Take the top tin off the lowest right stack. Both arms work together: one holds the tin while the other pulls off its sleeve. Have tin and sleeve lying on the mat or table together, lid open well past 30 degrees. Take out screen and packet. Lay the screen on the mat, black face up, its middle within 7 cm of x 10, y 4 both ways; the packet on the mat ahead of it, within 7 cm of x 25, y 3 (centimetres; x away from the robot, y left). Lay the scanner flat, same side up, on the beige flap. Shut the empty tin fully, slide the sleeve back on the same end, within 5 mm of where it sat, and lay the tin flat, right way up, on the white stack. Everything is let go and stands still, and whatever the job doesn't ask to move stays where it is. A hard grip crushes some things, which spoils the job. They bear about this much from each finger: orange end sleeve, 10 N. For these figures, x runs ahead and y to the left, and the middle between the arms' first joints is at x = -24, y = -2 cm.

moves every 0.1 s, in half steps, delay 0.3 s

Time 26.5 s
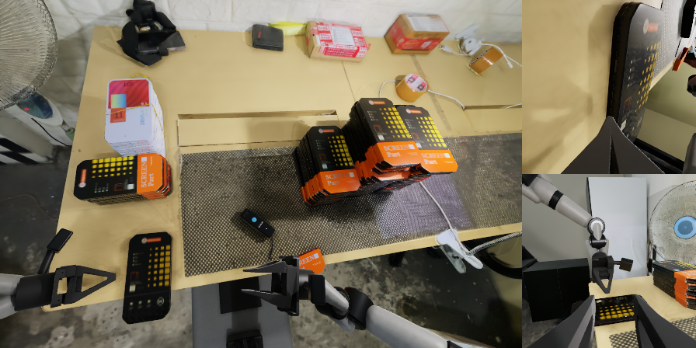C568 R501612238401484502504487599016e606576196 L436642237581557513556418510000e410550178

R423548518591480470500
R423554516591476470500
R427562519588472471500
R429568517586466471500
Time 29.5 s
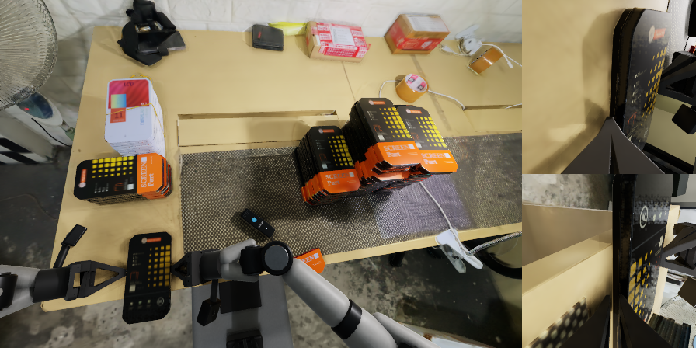C568 R465645240416554490447416493007e573594203 L440645240580558511558419507000e411554178

R504508503 L521498497497502494500
R504508503 L521498495497500494500
R502508502 L521498497499500492500
R502508502 L521498497499500492500
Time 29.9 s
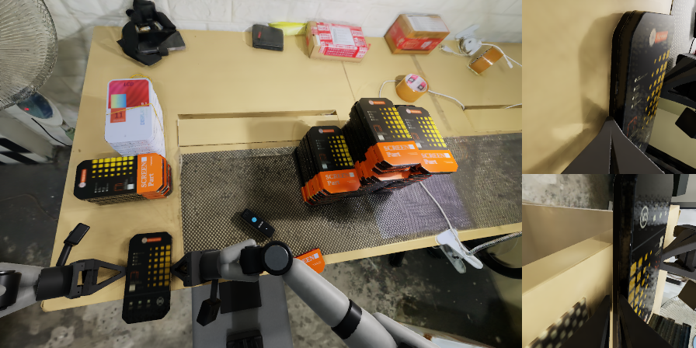C568 R465645240416554490447416493007e573594203 L440645240579561511560420507000e411554178

R502508502 L521498495499502492500
R502508500 L521498497499500492500
R502508500 L521498497499500492500
R502508502 L521498497499500494500
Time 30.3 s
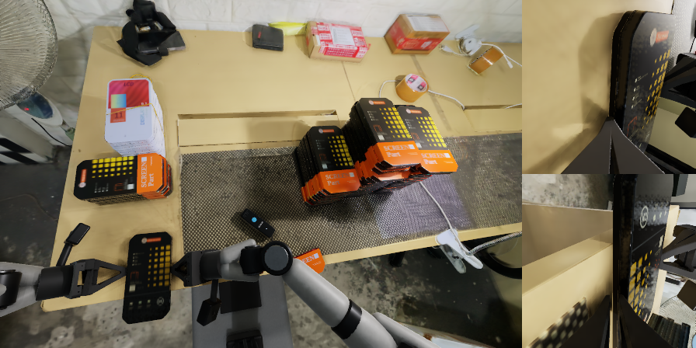C568 R465645240416553490447415493007e573594203 L440645240579561510560420507000e411554178

R502508502 L521498497499500492500
R502508500 L521498497499500492500
R502508502 L521498497499500494500
R502508502 L521498497499500494500
R498504500 L521498497499500492500
R494500501 L521498497499500492500
R494498501 L521498497499500492500
R492494501 L521498497499500494500
R492486499 L521498497499500494500
R492480499499500504500 L521498497499500492500
R492472499498500516505 L521498497499500492500
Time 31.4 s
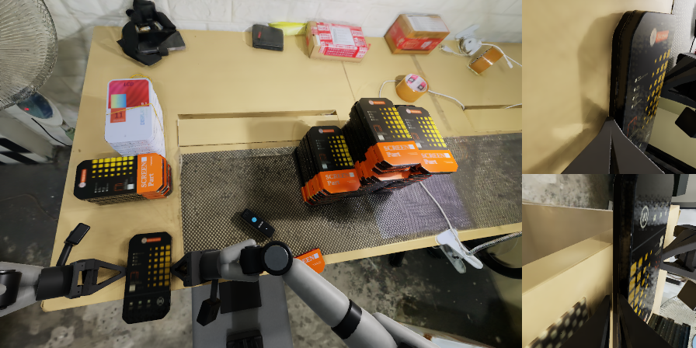C568 R465645240416554490446416493007e573594203 L440645240579561510560420507000e411554178

R490466499496500528505 L521498497499500492500
R490470499497500524505 L519498496501500494500
R488478498498500512500 L519498496
R488482500501500506500 L517498496
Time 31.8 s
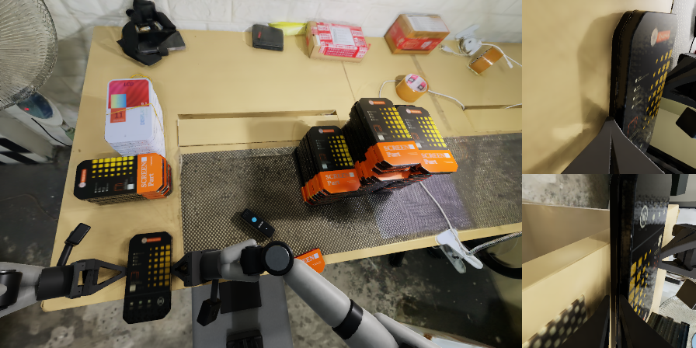C568 R465643241413549490451413494009e574594203 L440646240579560510560420507000e411554178

R490482501 L516498498
R488482498501500506500 L516498498
R488480498499500506500 L516498498
R488480498499498506500 L516498498
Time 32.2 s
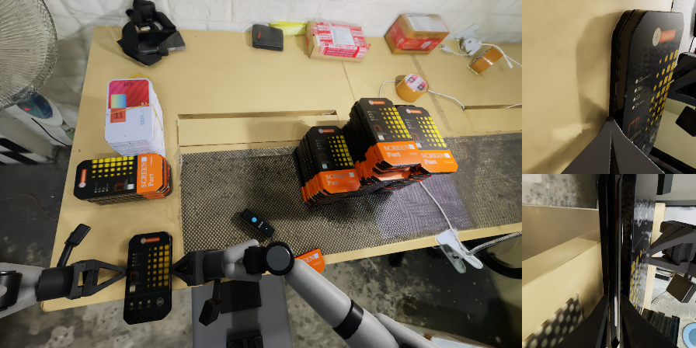C568 R465643241412547490453412495011e574594202 L440646239579560510560420508000e411554178

R488480498501498506500 L516498498
R488480500501500506500 L516498498
R488480500499500506500 L516498498
R488480500499500506500 L516498498
R490482501501500506500 L516498498
R490482501501500506500 L516498498
R504480503 L516498498
R520480503 L516498498
R533476506501500494495 L503488496
R539474507502500484495 L480478497498502498500
R527484508504498484493 L462478497
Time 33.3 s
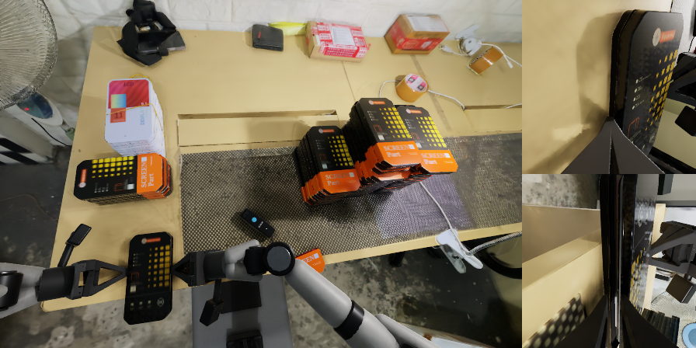C568 R467643241412547490454412494011e576594202 L442645239580559510558419507000e411554178

R519500507503500490500 L456482500499504508500
R509506507 L464496499501502508500
R505508507 L472508500501500506500
R501502506 L476510501499500506500
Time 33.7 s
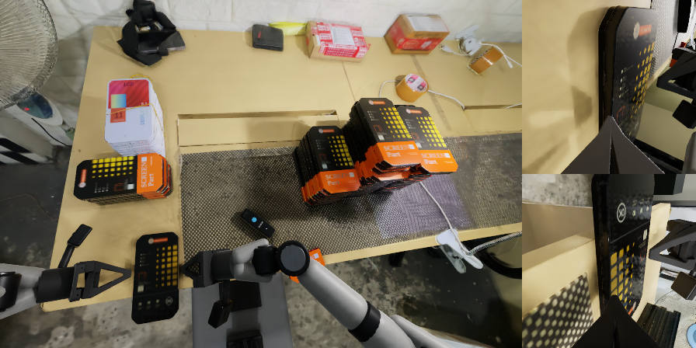C568 R472641241417554490446416493000e580592201 L442641238583555509554416507000e411553178

R501500506 L477506503499500506500
R499492508 L483500506
R499492508 L479500503501500506500
R499492508 L480502501499500508500
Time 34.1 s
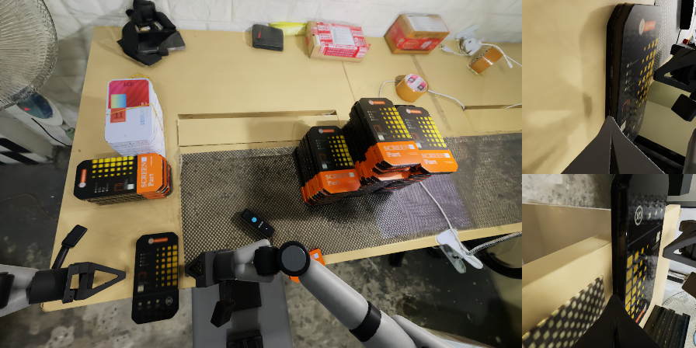C568 R473643240417555490445417494000e580592202 L441642238583555508554416506000e411553179

R499494508 L480502499499500506500
R499496504 L484502500
R500496502 L488502500
L494500501
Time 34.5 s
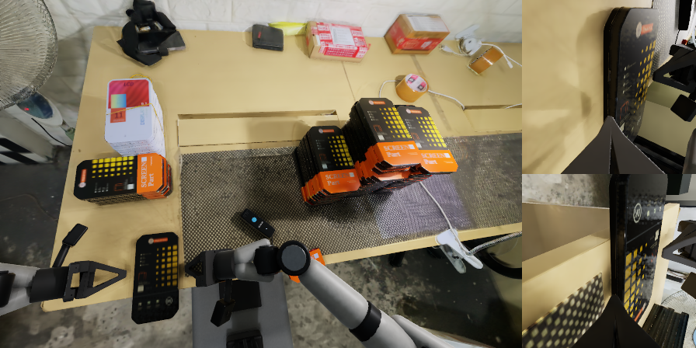C568 R473642241417555491445416494000e580592202 L440642239583555508555417506000e411553179

L496500501
hold
hold
R496502497500496500500 L490500497500498502500
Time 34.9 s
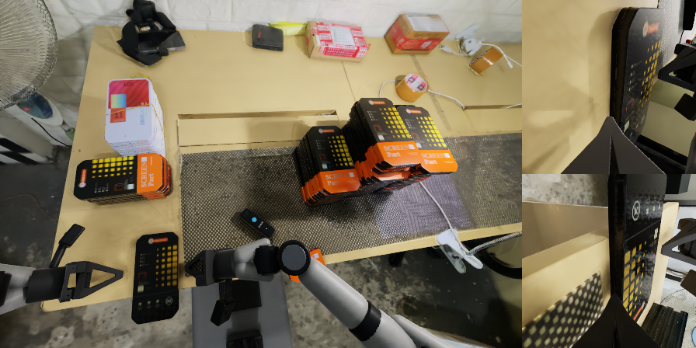C568 R473642241417555491446416494000e580592202 L439642238582557508556418506000e411552179

R494504497500494500500 L485500494500496500500
R492512499 L479502491500494500500
R494518497 L481504489
R487514490 L491500493
R479506489
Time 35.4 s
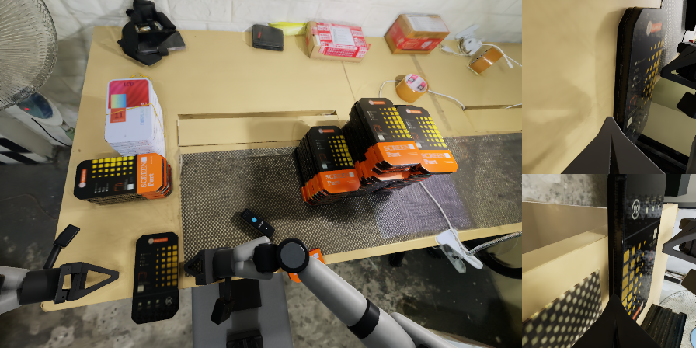C568 R472643242417555490446416492000e579592203 L436642238581558509557418508000e410551179

R473500488
R475502491
R477506491
R477508489
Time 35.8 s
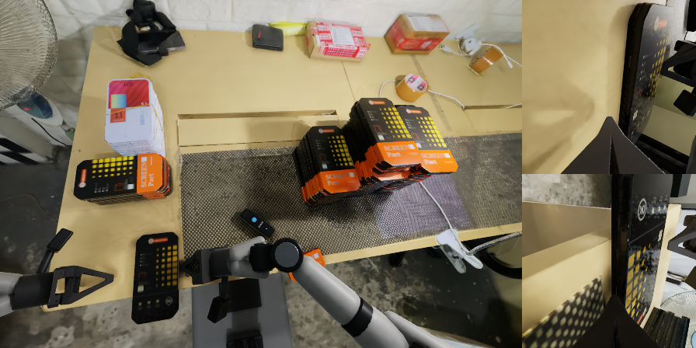C568 R469644241417554489447416492000e577593203 L435643237581558510557418509000e410550178

R477508489
R477506491
R485506494
R493506495
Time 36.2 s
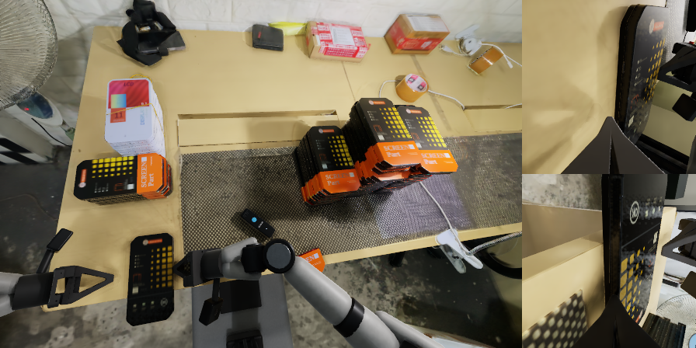C568 R465643240416554488447416491000e574594203 L435643237581558510557418508000e410550178

R508500499
R520494501
R528488502
R531484506
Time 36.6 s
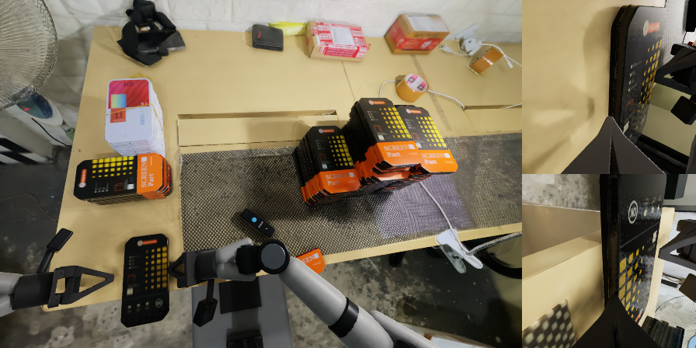C568 R463643240417554488447416491000e573594203 L435643237581557510557418508000e410550178

R520492503
R508500497
R503502496
R503502496
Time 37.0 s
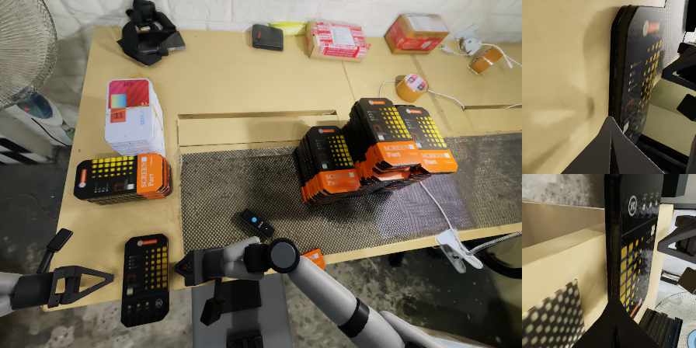C568 R468641241417554489446416492000e576593203 L435643237581557510557418508000e410550178

R501502496
hold
R493508495498496500514 L506504501500498500500
R485512492498496500506 L510508499500496500500
R479516493500496500507 L510514497500496502500
R475514491500494502500 L510514497500496502500
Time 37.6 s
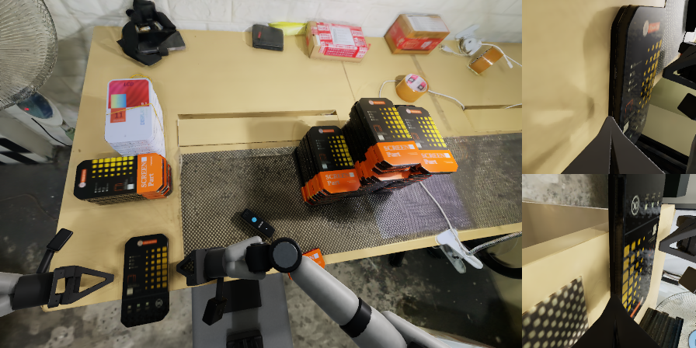C568 R468642241417555488446416491001e576593203 L435642237582557511556418509000e410551178

R482516496 L512512500
R488516498 L512514498500496502500
R494510497 L516510500
R497506496 L520506501
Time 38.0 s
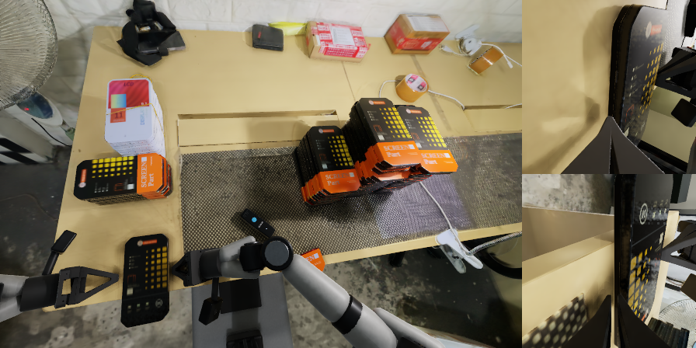C568 R465645240418555486446416491005e573594205 L437644237581557513556418510000e410551177

R499506496 L520504503
R499506496 L522504501
R499508494 L518504500
R499506494 L514502500
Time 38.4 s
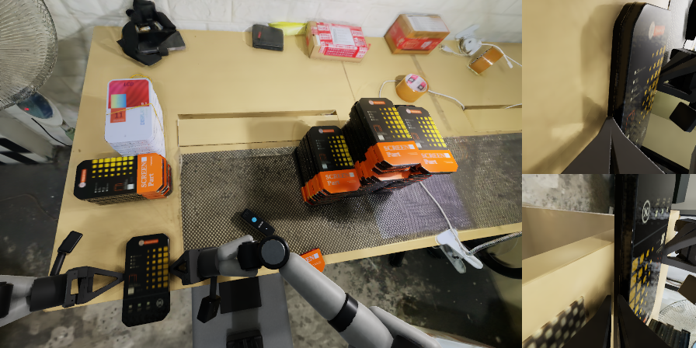C568 R464645241417554486447416491005e572594205 L440645237581557515556418511000e410552177

R499506496 L514502500
R499506496 L514502498
R499506496 L514502498
R499506496 L514502500
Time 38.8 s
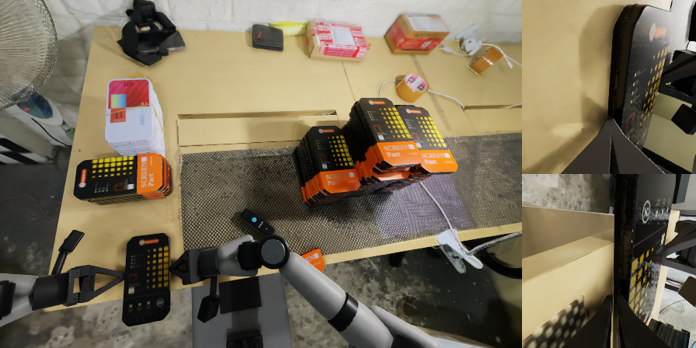C568 R464645241417554486447416491005e572594206 L440645237580558515557419511000e410552177

R499504496 L514500500
R499504496 L514500500
R499504496 L514502498
R499504496 L514500498
R499504496 L514500500
R499504496 L514500500
R499504496 L514502500
R495500495 L514502500
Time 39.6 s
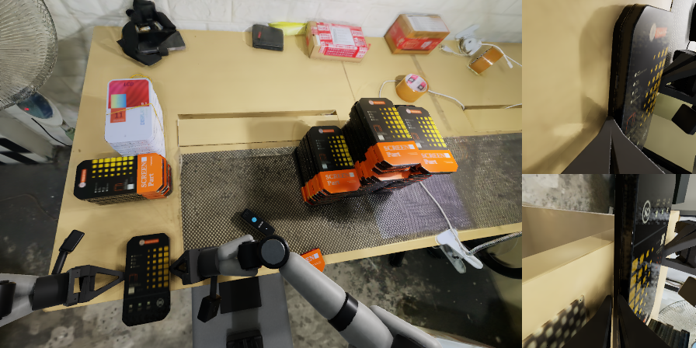C568 R464645241417554486447416490005e572594206 L440645237580559515558419511000e410552177

R491494495 L514502498
R491492495 L514502498
R489490494 L514500500
R489484492 L514500500
R489476492499500506500 L514500498
R489470492498500518507 L514500498
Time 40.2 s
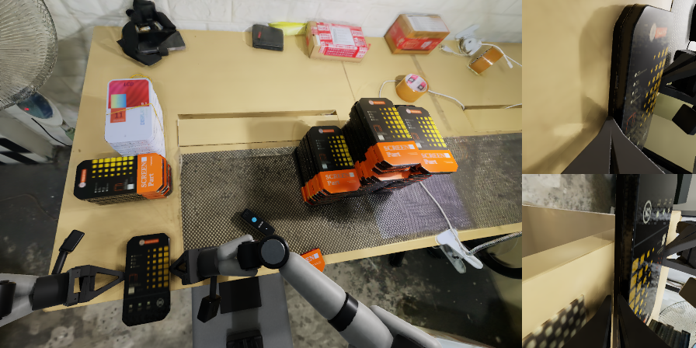C568 R464645241418555486446417490005e572594206 L440645237580559515558419511000e410552177

R487462492494500529507 L512500500
R485470494495500524506 L512500500
R487482492496500512500 L512500500
R487488492497500506500 L512500500
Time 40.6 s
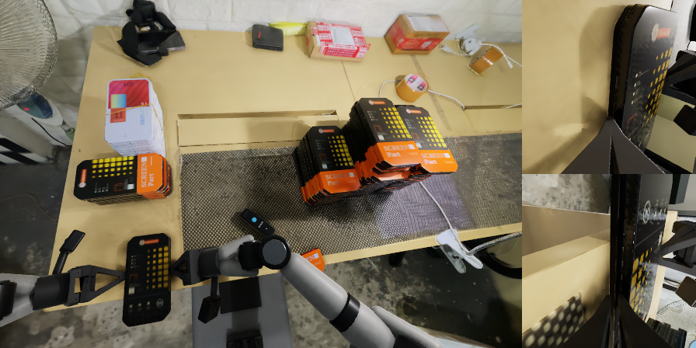C568 R464642241414549486452413490010e573594205 L440645237579559515558419511000e410552177

R487486492497500506500 L512500500
R487486492 L512500500
R489488492 L512500500
R489488492 L512500498
R489488492 L512500500
R489488492 L512500500
R489488492 L512500500
R489488492 L512500500
R489488492 L512500500
R489488492 L512500498
R485480492495498520509 L512500498
R481470491494498533509 L512500500
R477466489493500537510 L512500500
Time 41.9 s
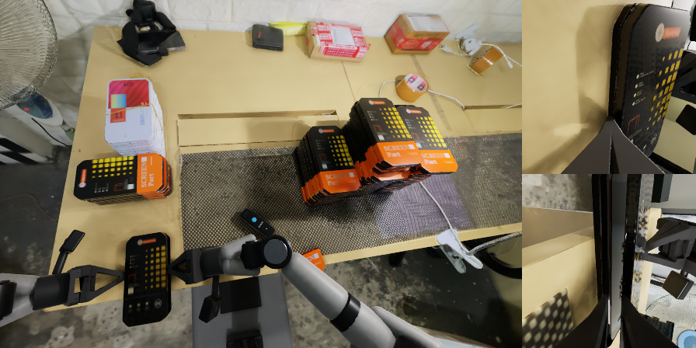C568 R464642241413547486454412491011e572594205 L440645237579559515558419511000e410552177

R473460488493500537507 L512500500
R475460489495500524507 L510500499
R481462489497498510500 L508500497
R473460488498498498507 L493490491
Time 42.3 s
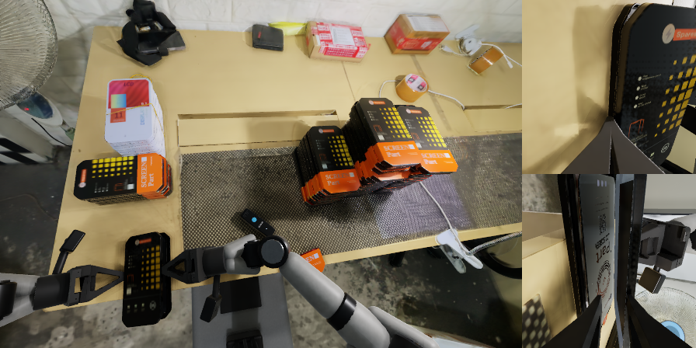C568 R461635240404524484477403495023e571594205 L440645238580559515558419511000e410552177

R465454489501500494506 L476480485
R459454487501500492509 L463468477503490494514
R457454488501500494506 L459462476505482491508
R453462492501500490507 L464456465506472483517
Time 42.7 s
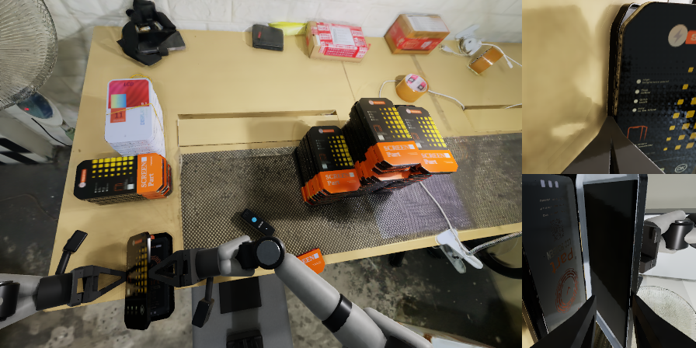C568 R457629239404524484477403495031e569595205 L441644236581556515555417511000e410549177

R451472490502500486500 L475450458511464475511
R451484492502502484500 L479442459514460470520
R450484494502502488500 L468448464515460476514
R446484497502502488500 L464450465515460478520
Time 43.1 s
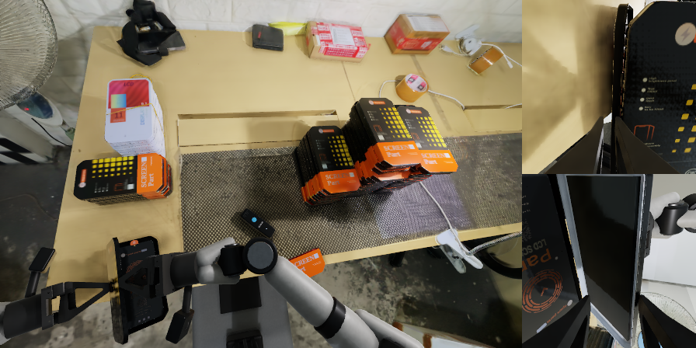C568 R447621237406531483470405493040e565595204 L437636230583542536539409516016e407535178

R442488492502502488500 L466448467515460478514
R446500493502502486500 L474470482509478489508
R448506495502500484500 L480492495
R495506505508500457511 L473506505501504504500
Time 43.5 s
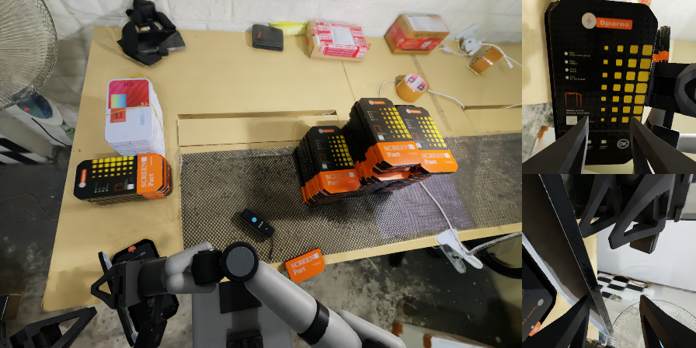C568 R439620235410540484461408492040e559596205 L434627223576521562516402514037e408527180

R540500515515502433511 L468516500
R554488521515502433518 L462532495
R553504515513500435513 L465544491
R543522510510500441516 L469550494
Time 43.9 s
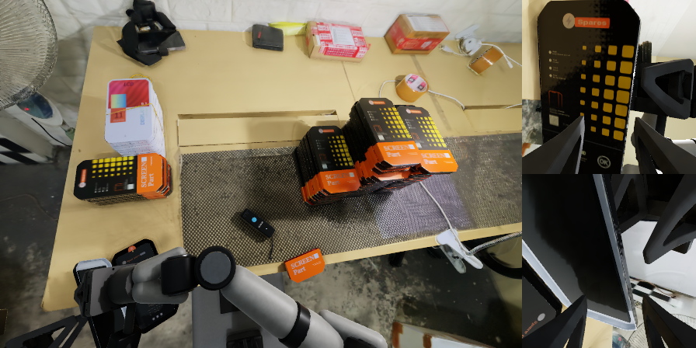C568 R436623234427567487434426488049e552595207 L431626223572516567511401512041e408529179

R533526510511500449510 L474552495
R527538508508500451514 L485552494
R528546506508502451510 L488548496
R525544507510502453515e473466551 L490542497
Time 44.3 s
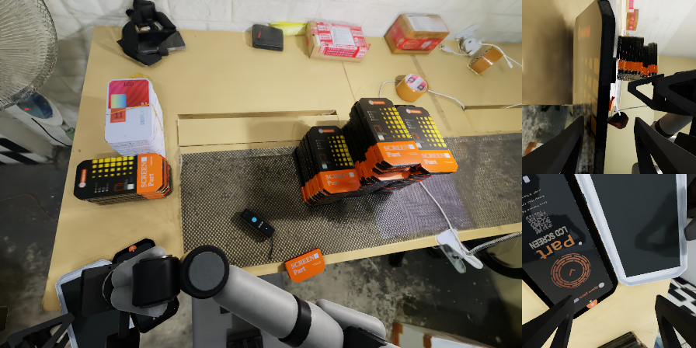C568 R446627236462592494409462483069e550592213 L426635222573516567511401512041e408539175

R525542511510500453511e473452569 L488536498
R518522514506500471506 L488522498497500506500
R502498514503502492500 L488510498497500506500
R496492501 L486504496497502508500
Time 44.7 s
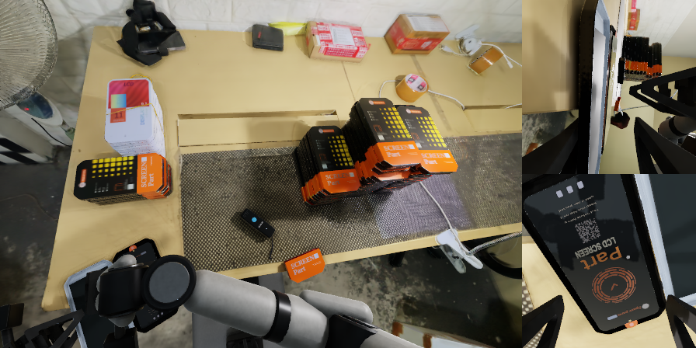C568 R452638236497600499402496481086e545588219 L426643221573514567510401511041e410548171

R496494499 L484504498497502508500
R496494499 L484504498497502508500
R496494499 L484504498497502506500
R496494499 L488502498
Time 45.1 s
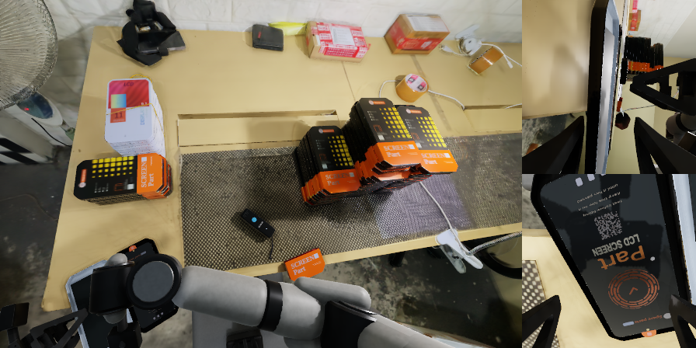C568 R453639238501600501402501482086e543585223 L426644221573515567510401511041e410550170

R498496500 L492500501
hold
hold
hold
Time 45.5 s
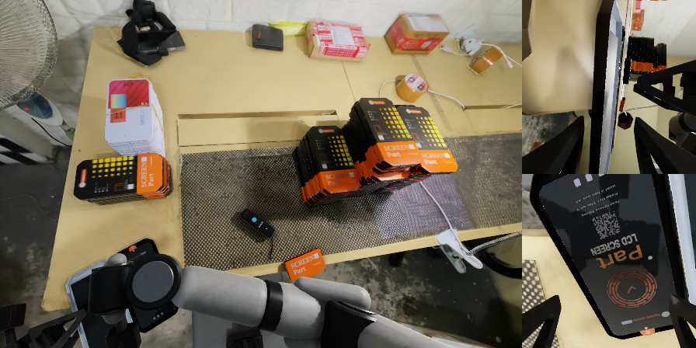C568 R453638238501600501402501482086e543585223 L425644221573517567511401512041e410550170

hold
R497500490500480500500
R495502479500460500500
R495504477500452500500e486456549
R493506473500452500500e483448552
R499502492504470499500
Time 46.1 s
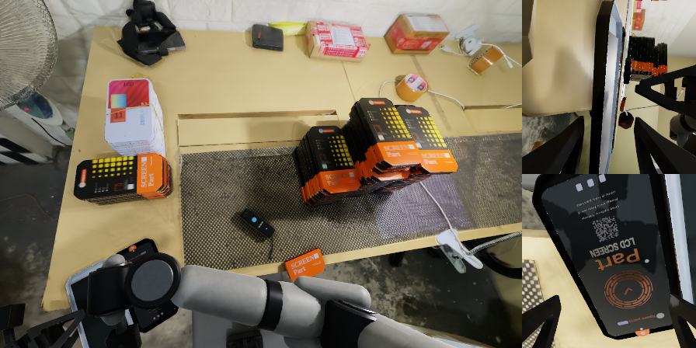C568 R453637236500600500403500475086e542584224 L425644221573517567512401512041e410550170

R498500502502490500500
hold
R503506496
R502506498
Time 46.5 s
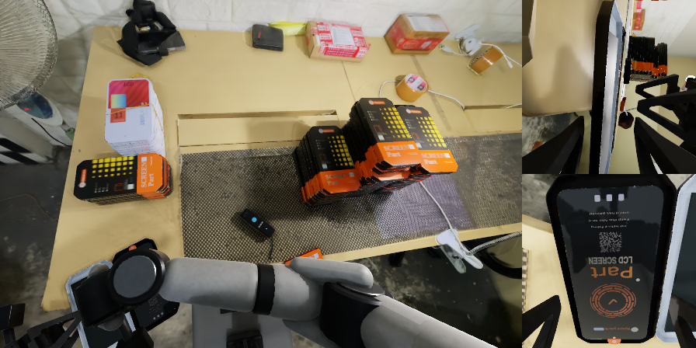C568 R451637233500600501412500452086e540577231 L425644221573517567512401512041e410550170

R503506496
R502504498
hold
hold
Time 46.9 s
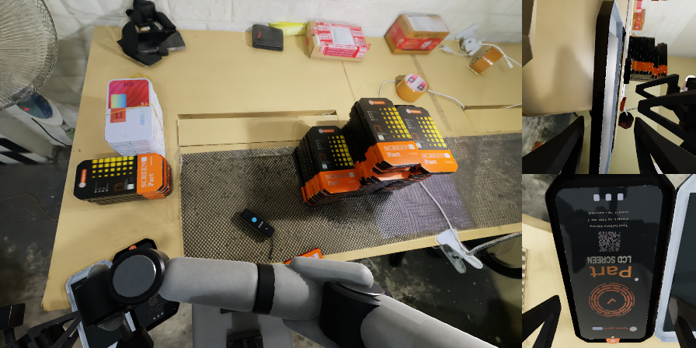C568 R451638233500600501413500451086e540577231 L425644221573517567512401512041e410550170

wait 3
R502514502
R503526506500498500500
R505528509e494480517
R501520510e493476519
R496512512
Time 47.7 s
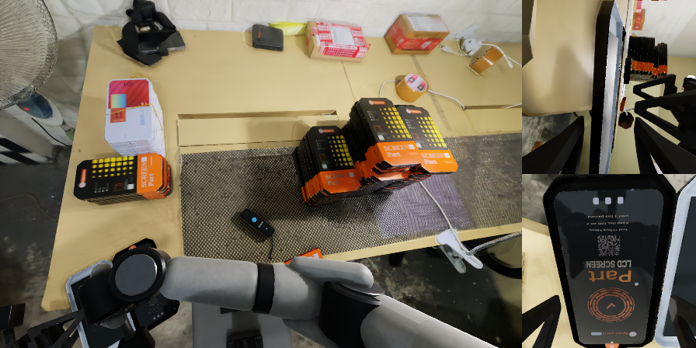C568 R452641232500600499413499450086e540576232 L425644221573517567512401512041e410550170

R495510509
R497512504
R497514506e491486509
R499512504504500499495e493486509
